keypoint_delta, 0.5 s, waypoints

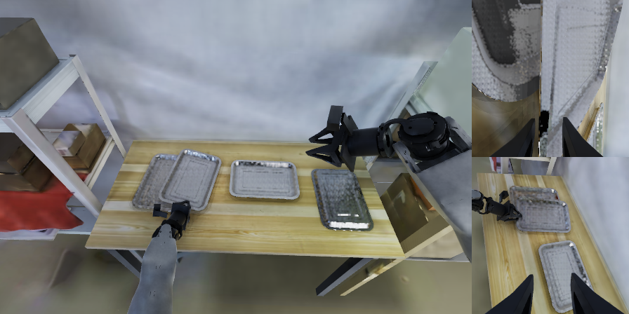R 185 402 388, -69 57 44, 34 -28 90, 33. L -201 850 485, 13 50 85, 23 -85 47, 23. Base. Camera 880, 0 75 66, 100 0 0

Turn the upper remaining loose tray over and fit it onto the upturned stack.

R500500500498501496502499504 L500502501494520489504481510 B500500500
